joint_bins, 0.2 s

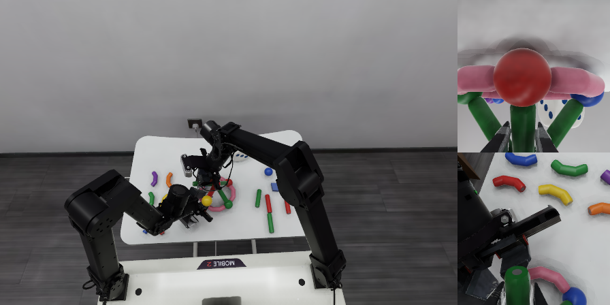R joints 40 126 100 -54 -35 -62, 295 60 134, -28 54 -80, 95 28 -14, 17. L joints -41 108 25 47 5 -174, 280 36 56, 54 -59 -60, 75 67 1, 17. Camera -101 -23 925, 54 -2 -84, -5 -100 -1

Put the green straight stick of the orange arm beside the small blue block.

128 126 136 117 130 129 0 128 128 128 128 128 128 0
